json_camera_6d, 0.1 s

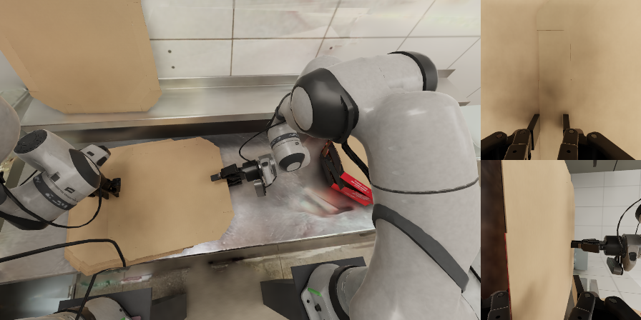R -94 80 826, -96 28 1, -14 -44 -89, 57. L -456 122 783, -1 47 88, 97 -20 12, 30. Camera 833, 7 -47 -88
{"right": {"position": [-0.094, 0.080, 0.826], "rotation": [0.241, 0.852, -0.464, -0.139, -0.443, -0.886], "gripper": 0.057}, "left": {"position": [-0.456, 0.122, 0.783], "rotation": [-0.237, -0.861, 0.450, 0.971, -0.204, 0.122], "gripper": 0.030}}

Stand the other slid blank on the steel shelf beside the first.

{"right": {"position": [-0.098, 0.073, 0.825], "rotation": [0.231, 0.861, -0.453, -0.086, -0.445, -0.891], "gripper": 0.016}, "left": {"position": [-0.456, 0.122, 0.783], "rotation": [-0.237, -0.862, 0.449, 0.972, -0.203, 0.122], "gripper": 0.030}}
